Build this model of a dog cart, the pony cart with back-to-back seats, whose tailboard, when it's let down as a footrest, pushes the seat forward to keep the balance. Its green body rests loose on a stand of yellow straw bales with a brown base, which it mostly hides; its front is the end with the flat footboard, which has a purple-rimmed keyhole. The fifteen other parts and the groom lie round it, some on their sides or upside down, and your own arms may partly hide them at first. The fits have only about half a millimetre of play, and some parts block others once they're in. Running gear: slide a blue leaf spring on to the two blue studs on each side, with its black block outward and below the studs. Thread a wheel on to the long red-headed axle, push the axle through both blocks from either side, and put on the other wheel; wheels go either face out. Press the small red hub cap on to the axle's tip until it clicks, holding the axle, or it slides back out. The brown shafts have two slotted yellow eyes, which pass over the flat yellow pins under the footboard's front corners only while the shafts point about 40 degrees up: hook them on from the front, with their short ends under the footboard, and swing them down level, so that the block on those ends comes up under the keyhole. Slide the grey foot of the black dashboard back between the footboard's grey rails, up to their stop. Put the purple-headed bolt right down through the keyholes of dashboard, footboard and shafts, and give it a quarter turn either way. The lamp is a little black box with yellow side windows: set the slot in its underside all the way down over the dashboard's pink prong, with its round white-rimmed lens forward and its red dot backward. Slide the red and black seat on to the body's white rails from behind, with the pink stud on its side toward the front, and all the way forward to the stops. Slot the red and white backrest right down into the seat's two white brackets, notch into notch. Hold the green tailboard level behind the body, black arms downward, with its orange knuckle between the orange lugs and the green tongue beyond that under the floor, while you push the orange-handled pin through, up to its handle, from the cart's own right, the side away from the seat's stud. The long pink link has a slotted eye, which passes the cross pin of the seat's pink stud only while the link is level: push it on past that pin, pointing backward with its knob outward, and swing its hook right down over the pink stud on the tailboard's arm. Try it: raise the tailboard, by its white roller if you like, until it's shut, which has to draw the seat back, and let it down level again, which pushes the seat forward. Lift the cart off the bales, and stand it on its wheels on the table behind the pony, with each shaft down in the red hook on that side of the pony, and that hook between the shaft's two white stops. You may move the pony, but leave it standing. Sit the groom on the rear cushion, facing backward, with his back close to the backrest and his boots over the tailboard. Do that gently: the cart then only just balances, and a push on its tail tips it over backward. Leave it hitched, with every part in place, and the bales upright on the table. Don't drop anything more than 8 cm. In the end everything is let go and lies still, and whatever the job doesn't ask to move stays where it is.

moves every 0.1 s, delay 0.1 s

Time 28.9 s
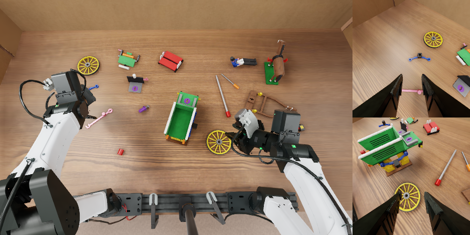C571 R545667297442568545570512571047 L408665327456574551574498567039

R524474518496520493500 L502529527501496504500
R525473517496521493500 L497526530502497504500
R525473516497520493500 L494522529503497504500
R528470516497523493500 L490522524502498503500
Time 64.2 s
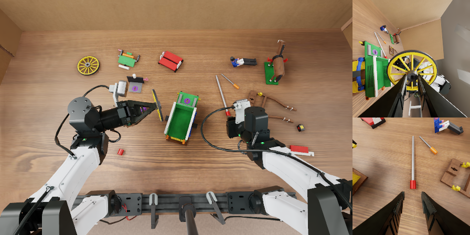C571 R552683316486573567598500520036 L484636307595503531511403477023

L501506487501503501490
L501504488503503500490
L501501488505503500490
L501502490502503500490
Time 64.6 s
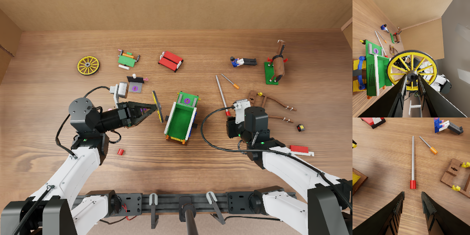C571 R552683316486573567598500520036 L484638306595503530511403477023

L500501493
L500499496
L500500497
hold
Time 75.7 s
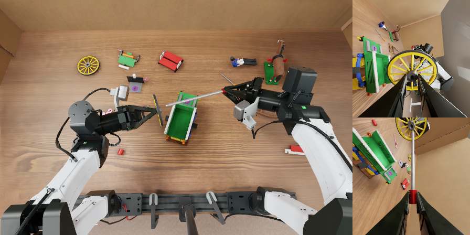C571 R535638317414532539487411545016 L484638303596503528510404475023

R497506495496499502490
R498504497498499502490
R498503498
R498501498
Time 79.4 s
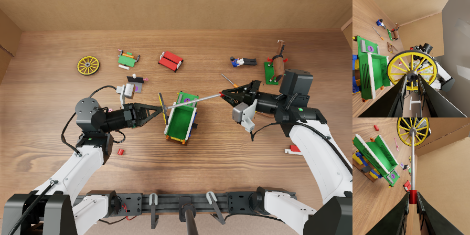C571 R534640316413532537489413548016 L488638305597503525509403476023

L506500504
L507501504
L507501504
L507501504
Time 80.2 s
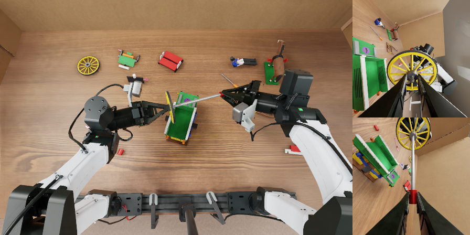C571 R534640316413532537489413548016 L493638306597503525510403476023

L506500504
L506501504
L507501504
L507501504
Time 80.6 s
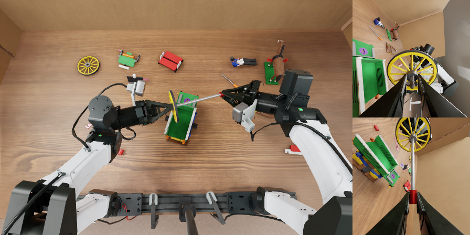C571 R534640316413532537489413548016 L496638307597503525510403476023

L507500504
L507500504
L506500504500499499490
L506500504
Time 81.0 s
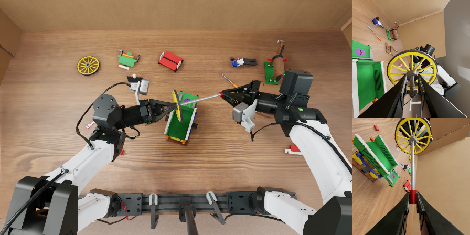C571 R534640316413532537489413548016 L499638308597503525510403476023

L506501504
L506500504
L506501504
L507500504
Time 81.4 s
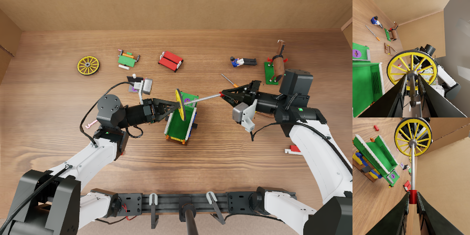C571 R534640316413532537489413548016 L501639308597503525509403476023

L507500504
L504500503
L501500502
hold
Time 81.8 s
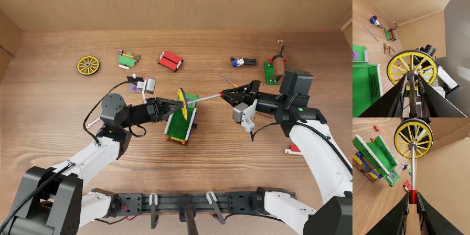C571 R534640316413532537489413548016 L503639309597503525509403476023

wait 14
L500499500
L500499500500500500521
L500499500500500500521
L500499500500500500517
L501499497
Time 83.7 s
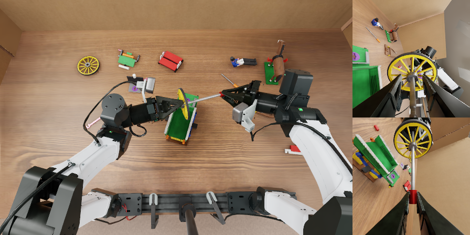C571 R534640316413532537489413548016 L503639310596503527510403476042

L501499496500503500500
L501499496500503500500
L501499496
L501500496
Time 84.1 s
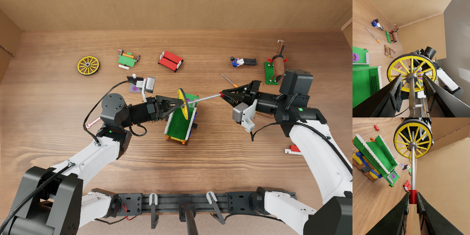C571 R534640316413532537489413547016 L503638310596503528510403476042

L498500497
L495499497
L492499497
L488498497
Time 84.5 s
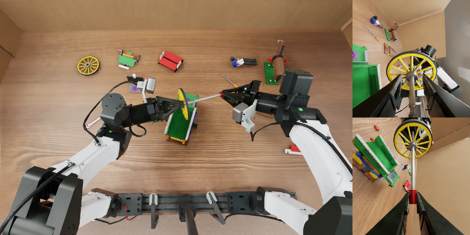C571 R534640316413532537489413547016 L503639309597503525509403477042

L483498495
L479499492
L478502490
L480506488
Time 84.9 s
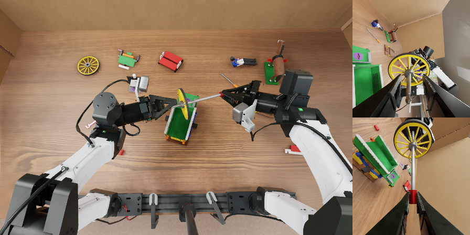C571 R534640316413532537489413547016 L498636310596502526509404475042

L484510487
L489511488
L491511489
L491511490
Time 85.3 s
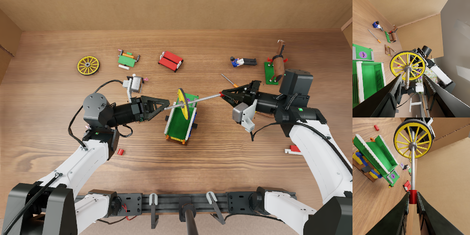C571 R534640316413532537489413547016 L493635308597502526508404475042

L489511490
L489511490
L489510490
L492510490
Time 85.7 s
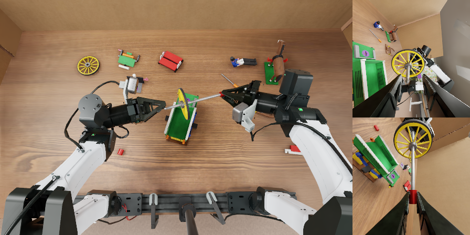C571 R534640316413532537489413548016 L490635307597502525508404475042

L495510491
L497511492
L497511494
L497511494
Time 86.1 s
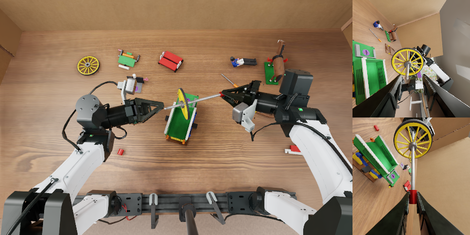C571 R534640316413532537489413548016 L489635306597502525508404475042

L498508496
L499504497
L499502499
hold
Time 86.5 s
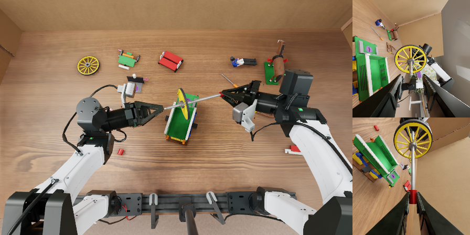C571 R534640316413532537489413548016 L489637305597502525509403476042

hold
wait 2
R504501498496502499490 L489500497
R508502497493504499490 L479499495500500501500
R512501497491506498490 L468501497502498504500
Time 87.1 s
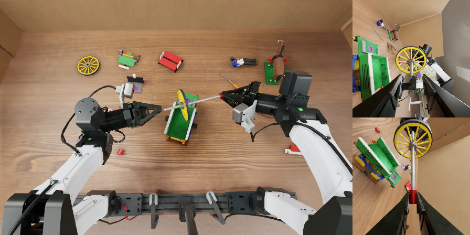C571 R534641314413533536489415552016 L486638305596503526509403479042

R514497497491507498490 L464501500506498507500
R515493500495507497490 L469492505516500508500
R516489502496507497490 L471485517530499513500
R517487502495508497490 L470491525532498517500
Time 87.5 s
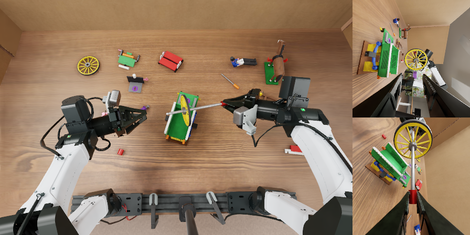C571 R536645310415541533491427567016 L475643303594512531513401498042

R517487502496508497490 L471500527527497517500
R519489501494508496490 L470506531524495520500
R521491500492509496490 L469509534521494521500
R518490503496508496490 L475508529514494518500
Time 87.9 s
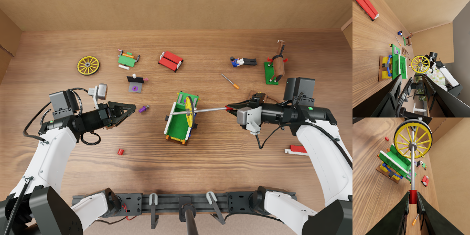C571 R540647307418548531495439579016 L465644309590519538528406481042

R519494502495508496490 L474510530510492518500
R521496499491509497490 L471512533508491518500
R519494502494508497490 L475509530506492515500
R520497503494508497490 L473511530505491516500
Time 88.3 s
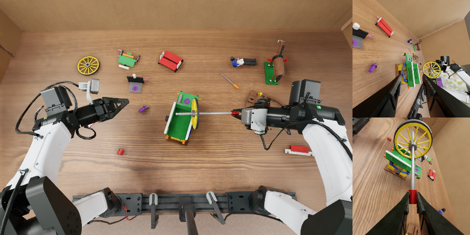C571 R544648304422554530500451587016 L457649316583530547545414475042

R522501500490509498490 L470511533505489517500
R519501501492508498490 L474508529504491514500
R520503501491508498490 L472510530503490515500
R522505498488509498490 L469511534504488517500
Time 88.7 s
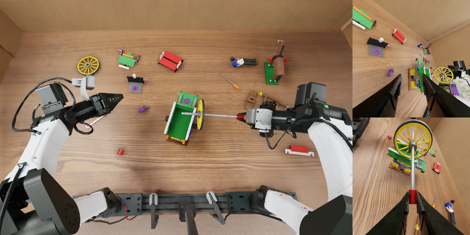C571 R549651301425559528506464593016 L450653323573539556559423477042

R519503501491507498490 L473507530504490514500
R521505501491508498490 L471509529503489514500
R523507498489509499490 L467510533504488516500
R520505500491507499490 L472507529503490513500
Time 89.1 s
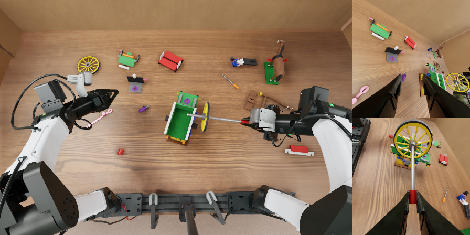C571 R553654298427563524514479597016 L443657329561547564572434479042

R521508499490508500490 L470509530503489515500
R523511497488509500490 L467509534505488517500
R527515495485510501490 L462511538505486520500
R527518493483510501490 L460513537504485520500
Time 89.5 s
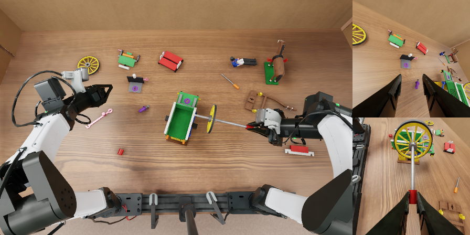C571 R558658295427566520523496597016 L435661337547552572583447485042

R521513497489507500490 L470508529503488516500
R521513497490507500490 L469508529504488516500
R522516494487508502490 L466508533505488518500
R520514495489507502490 L473508528503490514500
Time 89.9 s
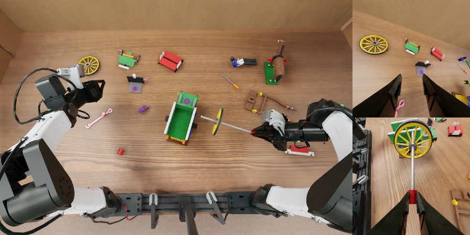C571 R564664292427567515531513594016 L425665343528555579592462494042

R519517494489506502490 L472509528503490514500
R520519493487506503490 L469507533505489517500
R518517494489505503490 L473506530504491515500
R515518494488503503490 L473510530503490514500
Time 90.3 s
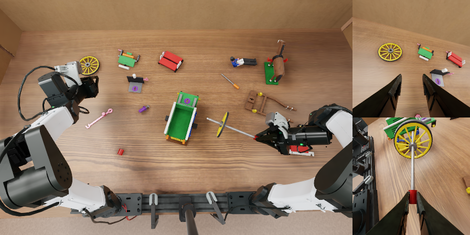C571 R568670289424565510537530588016 L416669350512555582597476502042

R513519495488501503490 L470510533504490515500
R512520496489501503490 L471509534504490515500
R505515499492496502490 L475513533503491513500
R499510503495493500490 L479512533503492511500
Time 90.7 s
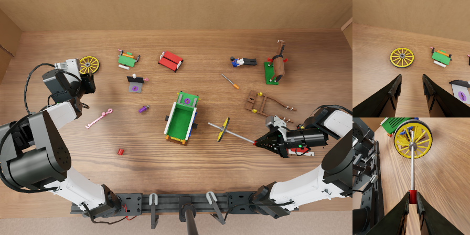C571 R570676287421561502536544582016 L408673356499554584599487510042

R497507506497491500490 L482512532503493509500
R494506505498491500490 L485510528503494508500
R497504505499493500490 L489506523502496506500
R497502505500495499490 L492504521502497505500
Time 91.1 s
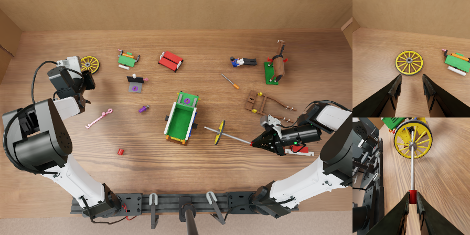C571 R567679287420559492529550582016 L402679363488552585599496516042

R497501507501496499490 L495502521502498503500
R496501507501497499490 L497503520502499503500
R497501507501498499490 L498504519502499502500
R497501508502498499490 L499504519502499502500
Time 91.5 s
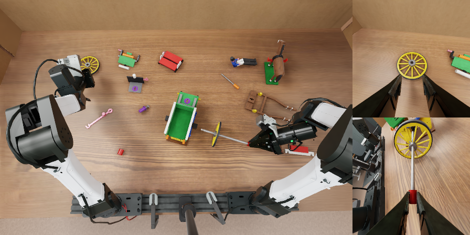C571 R565680287420559488526551582016 L401681366486552584599498517042

R497500508 L499504519503499502500
R496500509 L499503519503499502500
R498499508 L499502516
R499499507 L500500514
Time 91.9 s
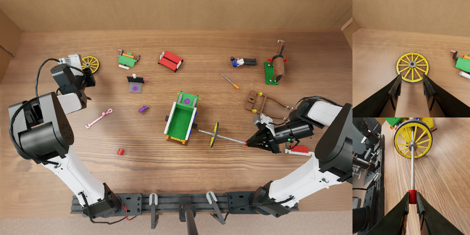C571 R563680287421560486525552582016 L400683368486551585599499517042

R500498507 L501498513
R500498507503500501490 L501498513
R500498507503500501490 L501499509
R501498507503500501490 L500501505
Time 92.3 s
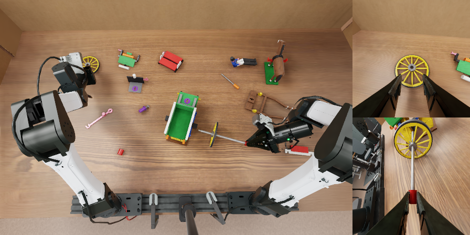C571 R563680287421560486525552582016 L400683370485550585599500517042

R501498506503500501490 L499500502
R501499506
R501500504
hold
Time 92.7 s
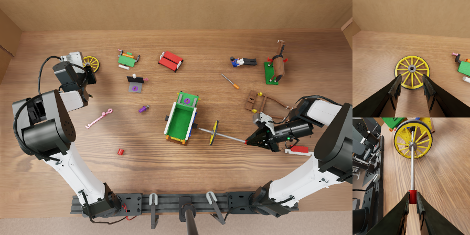C571 R563680289421560487525551582016 L400683371484550585598501518042

hold
hold
hold
hold
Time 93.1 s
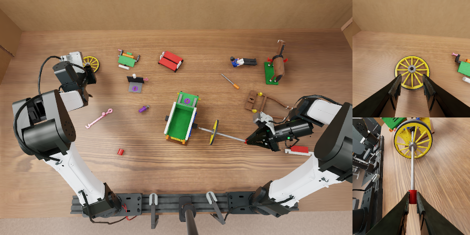C571 R563680289421560488525550583016 L400683372484550585598501518042

hold
L499504506
L498507512
L498511514
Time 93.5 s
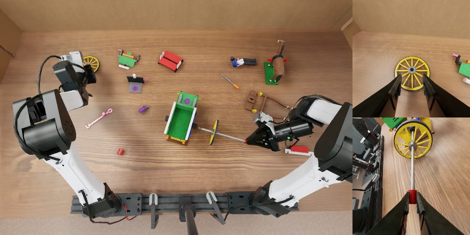C571 R563680289421560487524550583016 L400683373484549586598501518042

L498512511
L498510509499499499500
L498507505
L498505504
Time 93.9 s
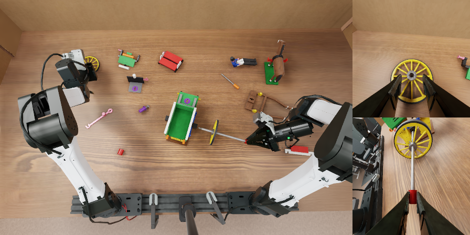C571 R563680289421560487524550583016 L399686377484549586598500518042

L499507504
L499509505
L499510504
L499510504
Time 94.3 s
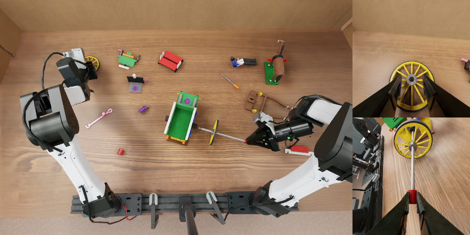C571 R563680289421560487524550583016 L399687379484548586598500518042

L499507502
L500505500
L500504498
L500504498
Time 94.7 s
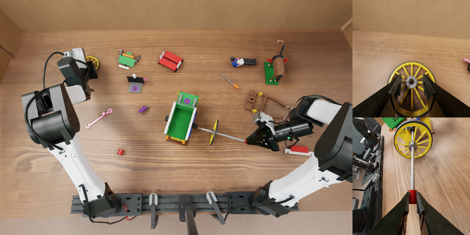C571 R563680289421560487524550583016 L398688381484548586598500518042

L500503498
L500502499
L500502499
hold
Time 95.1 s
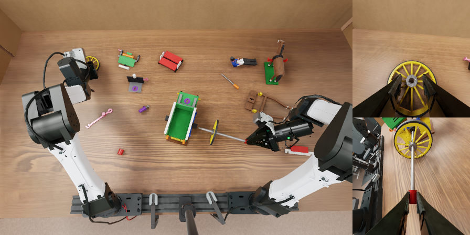C571 R563680289421560487524550583016 L398689380484549585598500519042

hold
L500501499500500500460
L500501500500500500460
L500501499500500500479
L500501499500500500479
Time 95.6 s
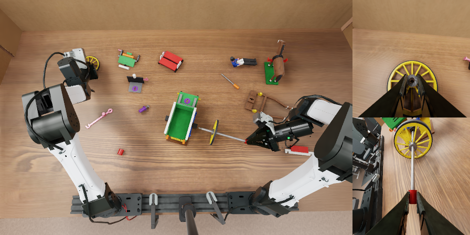C571 R563680289421560487524550583016 L398689380484549585598500519022

L500501499500500500479
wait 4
L500489499
L501477499
L505459496501500498490
L508441494502500496490
L515423490505500492490
L513430494507500494490
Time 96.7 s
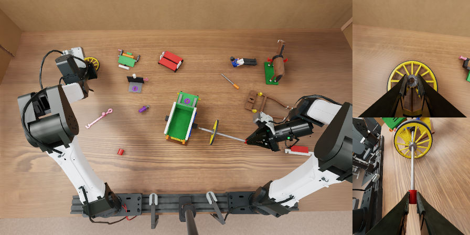C571 R563680289421560487524550583016 L400685378485555582598497520022

L518429490508500491490
L526439481505501486490
L534437473504501481490
L538430471507501478490
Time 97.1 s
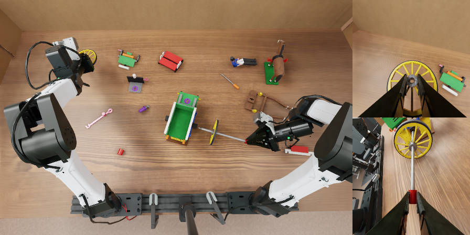C571 R563680289421560487524550583016 L404668374489555583597487521022

L541429470507501476490
L540443469505501475490
L539455469504501475490
L531470474502501479490
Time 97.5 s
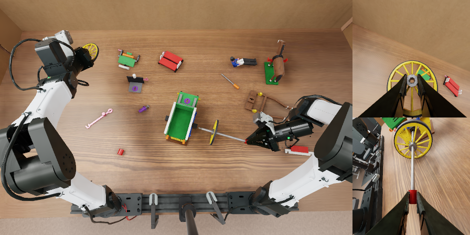C571 R563680289421560487524550583016 L415651366500552585591465521022

L532476473501501478490
L534478470500501477490
L529480474500502482490
L530481474501502481490
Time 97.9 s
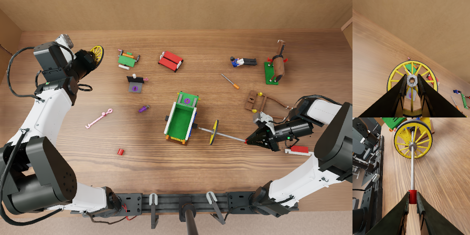C571 R563680289421560487524550583016 L424647359510553584581447524022

L532485470500502479490
L538493464497502475490
L540495464497502473490
L539502464496502473490
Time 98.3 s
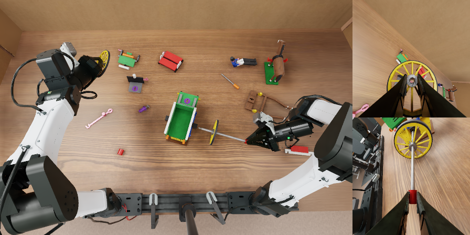C571 R563680289421560487524550583016 L432646351520552583569432525022

L538507466495502474490
L528503474496502480490
L527505476497502481490
L527508475497502481490
